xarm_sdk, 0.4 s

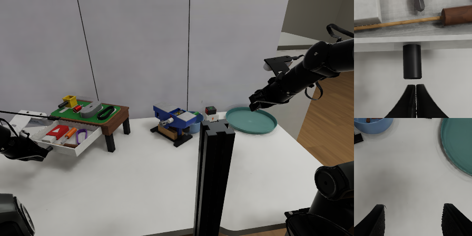R 290 -281 215, 63 15 -77, 23 -97 0, 45. L 311 375 98, 46 -26 -85, -46 -89 2, 0. Camera -224 70 498, 85 -16 -50, -18 -98 0
right.set_servo_cartesian([289.8, -281.1, 214.6, -179.9, -40.0, 13.1])
right.set_gripper_position(384)
left.set_servo_cartesian([310.7, 375.0, 98.2, 178.7, -31.9, -26.6])
left.set_gripper_position(0)

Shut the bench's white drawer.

right.set_servo_cartesian([289.8, -281.1, 214.6, -180.0, -40.0, 13.1])
right.set_gripper_position(391)
left.set_servo_cartesian([373.7, 345.2, 98.0, 179.6, -32.0, -27.0])
